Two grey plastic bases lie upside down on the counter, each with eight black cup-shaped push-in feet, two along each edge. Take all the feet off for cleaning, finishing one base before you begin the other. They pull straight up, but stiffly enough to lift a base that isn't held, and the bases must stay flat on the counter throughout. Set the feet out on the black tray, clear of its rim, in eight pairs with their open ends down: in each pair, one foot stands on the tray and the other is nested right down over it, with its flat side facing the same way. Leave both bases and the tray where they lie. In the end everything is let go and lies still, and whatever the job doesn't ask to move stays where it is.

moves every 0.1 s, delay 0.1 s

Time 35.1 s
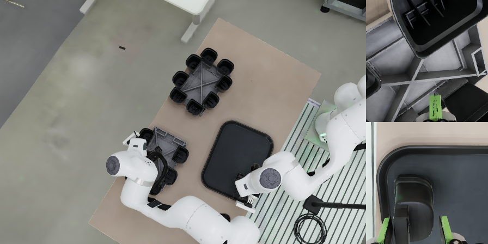C577 R571855265499600500408500540058e666748326 L474863295541589522567455559000e539776209

R488467507500501501519 L500518501
R476472513498501501519 L500513500
R460482522497501502516 L500509500
R453486524496501501507 L500507500
R445492526495502502500 L499507500
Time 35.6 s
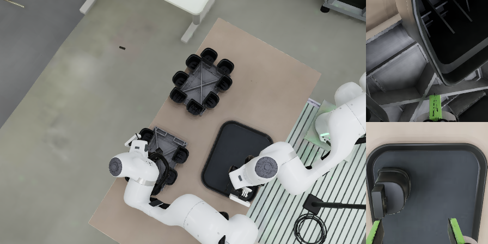C577 R560841271497600496409499541077e665748329 L474871295541589522567455559000e538778211

R441495527494502502500 L499508500
R438499529494501503500 L499511499
R437502528494501503500 L499513499
R437507527493502503500 L499513499
R438509527493502503500 L499513499
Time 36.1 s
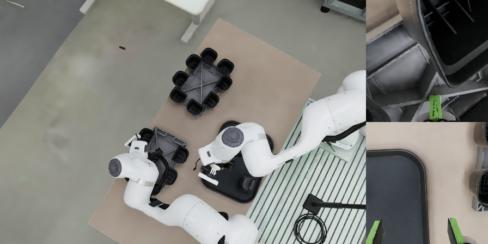C577 R529840286491599486411499545076e649755326 L474872295541588523567454558000e538778210

R443513524494501502500 L499513499
R447514520494500502500 L499513499
R457518512495500501500 L499513499
R464519510496500501500 L499513499
R481522500 L499513499
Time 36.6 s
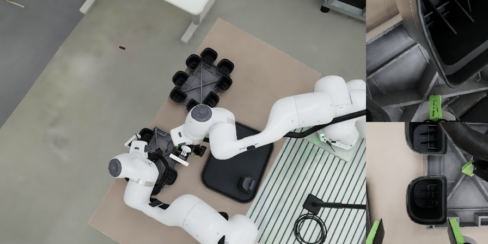C577 R502848298487596476412500547076e630770327 L474872295541588523567454558000e538778210

R492523493 L499513499
R498523490 L499513499
R497521492 L499513499
R497518496 L499513499
R498513497 L499513499
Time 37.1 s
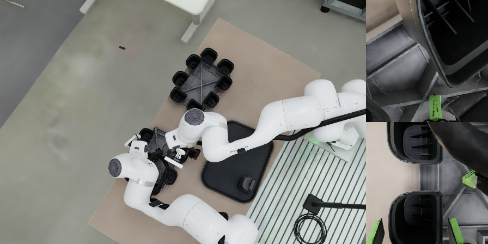C577 R498860295487596475411501546076e624777326 L474872295541588523567454558000e538778210

R499506497 L499513499
R499503498 L499513499
R499501499500500501460 L499513499
R499501499500500501460 L499513499
R500500499500500500460 L499513499
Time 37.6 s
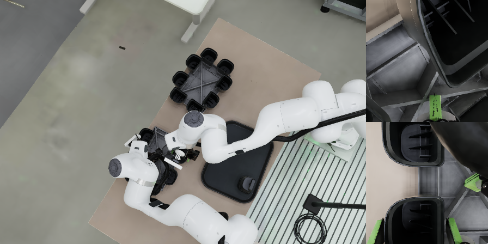C577 R497863295487596474411500546068e624778325 L474872295541588523567454558000e538778210

R501500500500500500460 L499513499
R501500500500500500460 L499513499
R501500500500500500460 L499513499
R501500500500500500460 L499513499
L499513499
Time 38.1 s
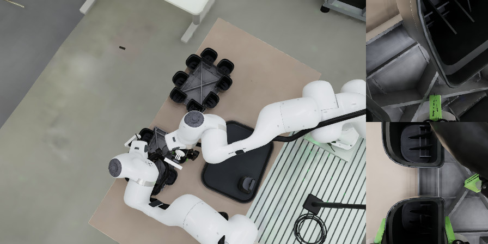C577 R497863295487596474411500546062e624778325 L474872295541588523567454558000e538778210

L499513499
L499513499
R500498500 L499514498
R499496500 L499515498
R499494500 L499515498
R499492500 L499515498
R499489500 L499515498
R499488500 L499515498
R500486500 L499515498
R500486500 L499515498
R500480499 L499515498
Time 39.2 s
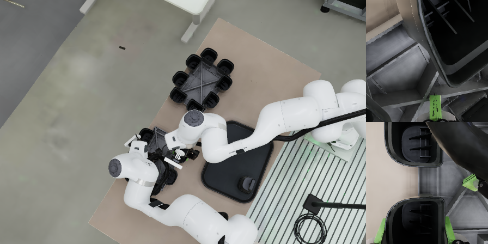C577 R497860295487596474411500546062e624777326 L474872295541588523567454558000e538778210

R500478499 L499515498
R498475501 L500507500
R497470501 L500498501
R502467507495503501490 L500486501
R507471512490506501490 L500474501
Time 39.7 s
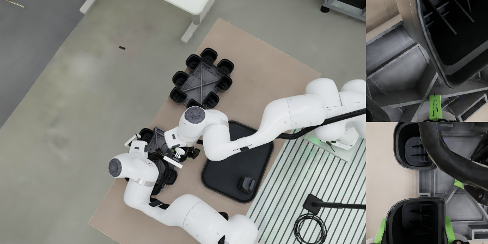C577 R497846294486595473412501547062e627774327 L474871296541588522567454558000e538777210

R513479521483509502490 L504467504505501498540
R514480523479510504490 L508470508510502497540
R518483528475511505490 L514475515516503495540
R520484531472513505490 L518474518519503495540
R521487534470514506490 L523472523524503495540
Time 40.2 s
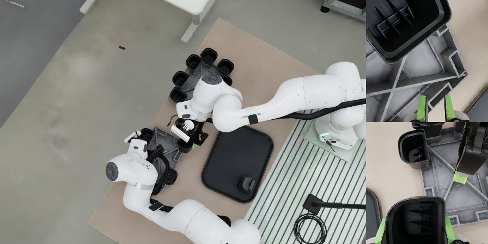C577 R505835306475580445421516560062e639761338 L478856301546582535567442547028e539773206

R522488535470515506490 L525473524526503495538
R524490536470515506490 L529475525528503494528
R524490537469514506490 L531475526528503494518
R523491538469515506490 L533475527529502495509
R522493538470515506490 L535475527529501495500
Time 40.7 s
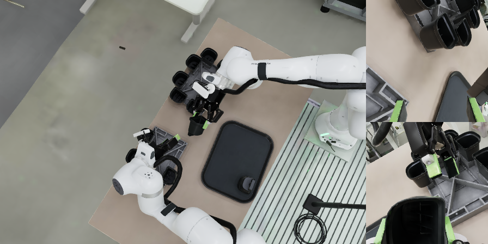C577 R516829325451538422436546562062e652752347 L492841314557552564562422509071e542767200

R521494535471515506490 L536476527527500495500
R520494533472514506490 L536478526526500495500
R517496531475512505490 L535479526523500496500
R515496528477511504490 L534482525521500497500
R510498522482509503490 L530487525516499498500
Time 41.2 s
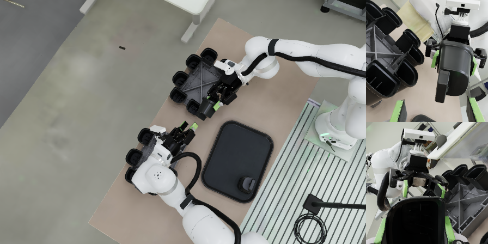C577 R527826343430494429446569547062e656751353 L511829329561513578555422470071e544765199

R508499517486507503490 L528490525513499497500
R503499508494503502490 L523496525506499499500
R499499503 L519500525
R497499501 L513501522
R497500501 L512501519
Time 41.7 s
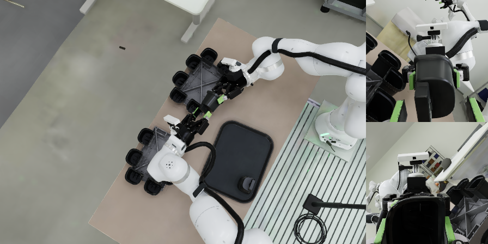C577 R530825349425481436447575540062e656752355 L525825341561501579554426459071e545767203

L507502512500499499460
L504501508500499500460
L501501504500499500460
L500502502500499500460
L500502501500499500460
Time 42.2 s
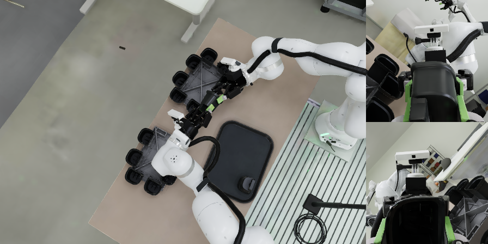C577 R530825349425481436447575540062e656752355 L528825346561500580553426459047e545768205

L500502501500500500460
L500501501500500500460
hold
hold
hold
